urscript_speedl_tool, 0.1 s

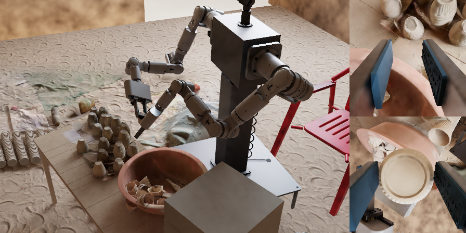R -170 1134 1666, 17 55 -82, 68 54 50, 49. L -172 1126 1495, -57 82 -1, 29 21 93, 26. Camera 1346, 0 56 83, 100 0 0

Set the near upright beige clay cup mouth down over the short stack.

speedl(in_tool([0.023, 0.026, 0.066, -0.66, 0.86, -0.64]), a=5) # right
rq_move(162) # right
speedl(in_tool([-0.209, -0.137, 0.040, 0.76, -0.54, 0.58]), a=5) # left
rq_move(168) # left
